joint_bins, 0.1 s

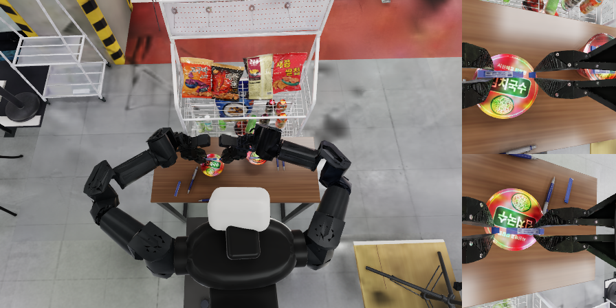R joints -69 -32 82 -101 -38 51 35, 433 44 109, 1 55 -84, 100 -2 0, 10. L joints -71 52 -84 -107 27 43 -51, 437 132 114, -1 -41 -91, -100 4 0, 10. Camera -11 23 1354, 35 -1 -94, -6 -100 -1

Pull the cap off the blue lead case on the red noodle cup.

128 129 129 129 128 129 128 0 129 127 128 130 127 127 128 0
